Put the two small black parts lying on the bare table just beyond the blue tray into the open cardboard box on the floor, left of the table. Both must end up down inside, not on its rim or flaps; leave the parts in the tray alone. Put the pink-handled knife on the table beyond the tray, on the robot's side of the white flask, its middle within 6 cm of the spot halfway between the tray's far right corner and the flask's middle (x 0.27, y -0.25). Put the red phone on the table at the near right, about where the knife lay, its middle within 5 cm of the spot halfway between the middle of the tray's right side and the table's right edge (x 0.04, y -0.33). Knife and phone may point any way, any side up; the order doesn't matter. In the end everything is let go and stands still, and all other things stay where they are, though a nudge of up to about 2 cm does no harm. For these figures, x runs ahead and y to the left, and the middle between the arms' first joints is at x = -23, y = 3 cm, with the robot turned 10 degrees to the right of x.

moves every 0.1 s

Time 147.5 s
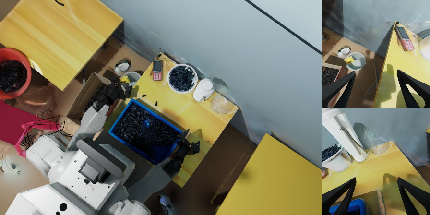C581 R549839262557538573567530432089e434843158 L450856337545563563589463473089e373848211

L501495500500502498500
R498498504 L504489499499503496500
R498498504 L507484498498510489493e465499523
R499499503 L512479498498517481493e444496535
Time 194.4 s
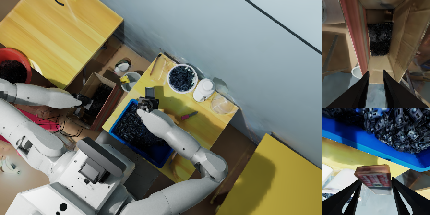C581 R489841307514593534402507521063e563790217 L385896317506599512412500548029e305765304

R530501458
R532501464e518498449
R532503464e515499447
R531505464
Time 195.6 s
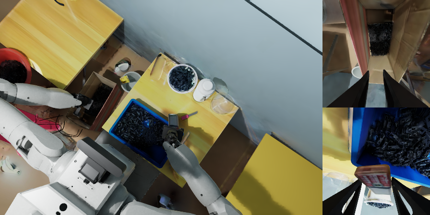C581 R521841271514593534403507522063e576779164 L385896317506599512412500548029e305765304

R525502464
R523502463
R521503462
R518503462
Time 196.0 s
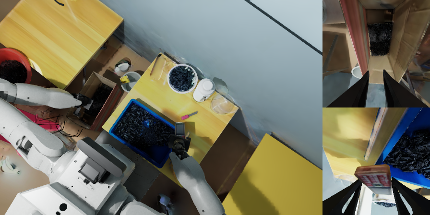C581 R530840259515592536403508522063e574771146 L385896317506599512412500548029e305765304

R516503461
R515504459
R516505457
R516510456
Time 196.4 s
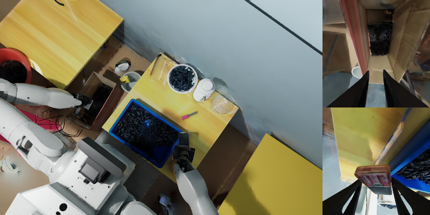C581 R536841243515592536403508521063e568762127 L385896317506599512412500548029e305765304

R516515456
R513528461
R511537465
R507540477
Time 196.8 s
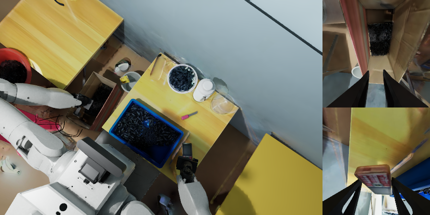C581 R541849230516592535403509522063e562755116 L385896317506599512412500548029e305765304

R503536488
R499526496
R498517501
R497510501
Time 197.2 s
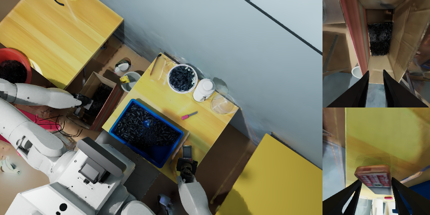C581 R542860227516593534403508523063e563758117 L385896317506599512412500548029e305765304

R498507499
R499504499500499500521
R499503499500499500521
R499503499500500501518
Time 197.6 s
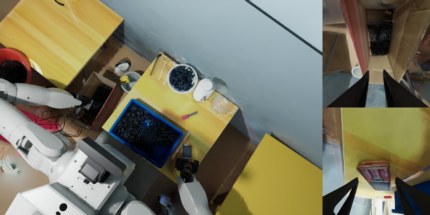C581 R542861228516592535403508522080e563758118 L385896317506599512412500548029e305765304

R499503498
R499503498
R499502498
R499501498
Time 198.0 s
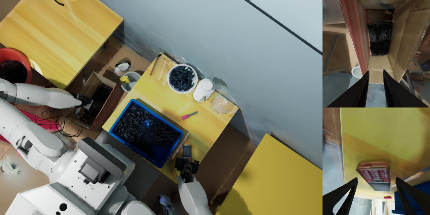C581 R542861227516592535403508522082e563758118 L385896317506599512412500548029e305765304

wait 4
R499495499
R499489498
R498474495
R497461492
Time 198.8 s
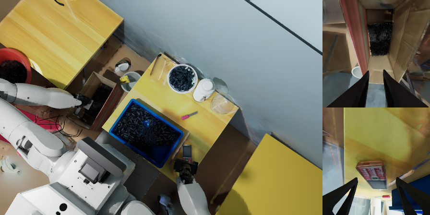C581 R540856225514593534403507522082e562755115 L385896317506599512412500548029e305765304

R500453492
R500454492
R499467493e490475487
R500478496e494481493
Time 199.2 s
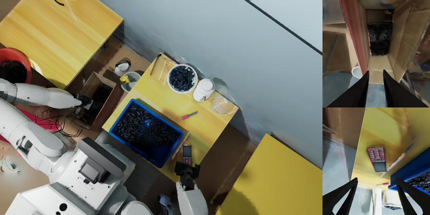C581 R540841223516592535403508522082e556747108 L385896317506599512412500548029e305765304

R498493494e498488498
R495500493
R497501496
hold
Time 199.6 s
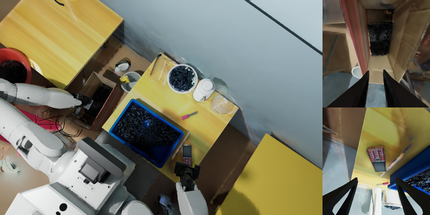C581 R539840222515593534403508522082e556744108 L385896317506599512412500548029e305765304

hold
hold
hold
hold
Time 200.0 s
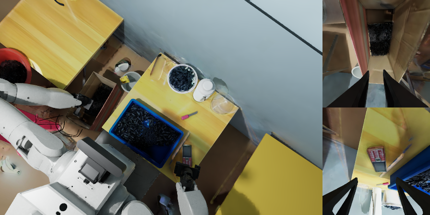C581 R540840222515593534403508522082e556744108 L385896317506599512412500548029e305765304

hold
hold
hold
hold
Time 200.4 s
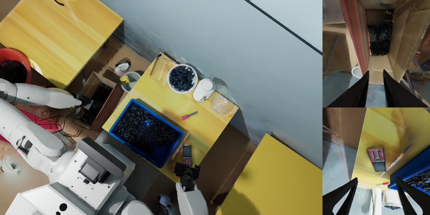C581 R539840222515593534403508522082e556744108 L385896317506599512412500548029e305765304

hold
hold
hold
hold
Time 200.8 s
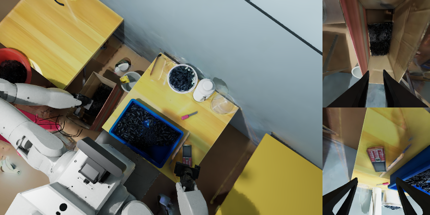C581 R539840222515593534403508522082e556744108 L385896317506599512412500548029e305765304

done
